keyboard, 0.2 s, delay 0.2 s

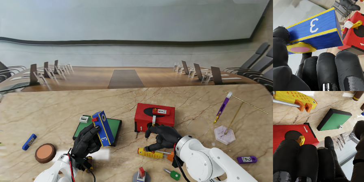R 38 655 363, -89 46 -4, -5 -20 -98, 50, tips -5 -116 194, 1 -178 194, -3 -130 114, 11 -124 105, 25 -126 96. L -133 564 383, 65 -70 30, 21 55 81, 37, tips -21 131 204, -18 171 191, -25 138 99, -4 131 97, 12 130 94. Camera 810, -1 71 70, 100 2 0

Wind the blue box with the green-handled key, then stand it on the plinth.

R> d38 f30 s24 i1 e7 l6 z3 L> d18 f15 w15 k8 e7 l5 x37
